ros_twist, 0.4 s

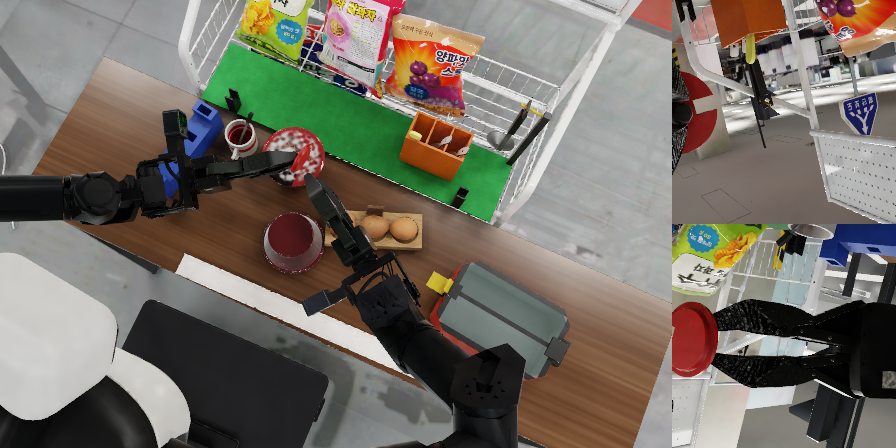R 468 -115 218, 58 81 6, -24 10 96, 75. L 485 -71 219, 54 -83 14, -22 2 98, 13. Camera 175 -279 1249, 22 9 -97, 39 -92 0

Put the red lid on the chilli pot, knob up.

right_twist: {linear: {x: -0.020, y: -0.029, z: -0.002}, angular: {x: 0.67, y: 0.95, z: 0.08}}
right_gripper: {position: 0.076}
left_twist: {linear: {x: 0.000, y: 0.077, z: -0.041}, angular: {x: 0.65, y: -0.21, z: 0.15}}
left_gripper: {position: 0.000}
